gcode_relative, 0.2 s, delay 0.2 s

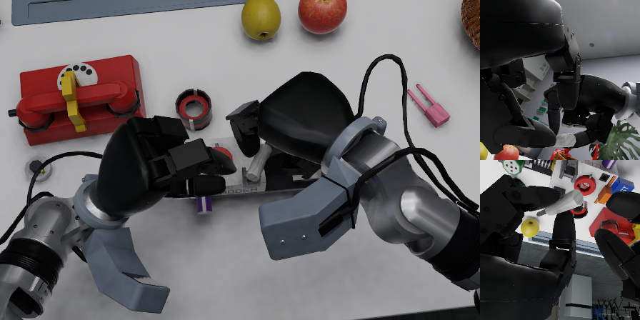R 278 -14 165, 6 26 -96, 64 73 23, 13, tips 5 74 125, 4 94 120, -41 42 60. L 252 32 185, 18 -92 -34, -8 33 -94, 28, tips 5 -65 119, 1 -107 125, -40 -49 61. Camera 54 30 776, 34 -3 -94, -8 -100 0

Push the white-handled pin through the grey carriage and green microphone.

T1 G91 G1 X-0.1 Y-0.1 Z0.4 A0.0 B0.0 C0.0 S0.0
T2 G91 G1 X0.0 Y0.0 Z0.0 A0.0 B0.0 C0.0 S34.5
